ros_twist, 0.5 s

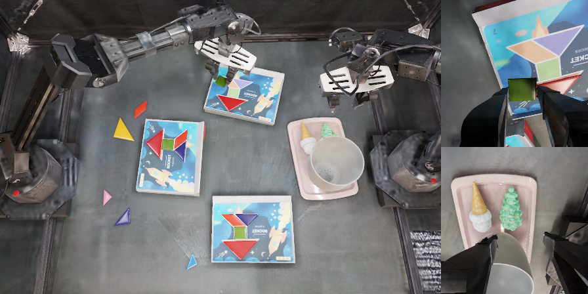R 127 -281 143, -2 -2 -100, 9 -100 2, 45. L 252 2 71, -2 3 -100, -46 -89 -2, 28. Camera -279 25 918, 37 -1 -93, -3 -100 0

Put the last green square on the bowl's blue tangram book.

right_twist: {linear: {x: 0.000, y: 0.000, z: 0.000}, angular: {x: 0.00, y: 0.00, z: 0.00}}
right_gripper: {position: 0.045}
left_twist: {linear: {x: -0.014, y: -0.034, z: -0.026}, angular: {x: 0.01, y: -0.01, z: 0.41}}
left_gripper: {position: 0.017}
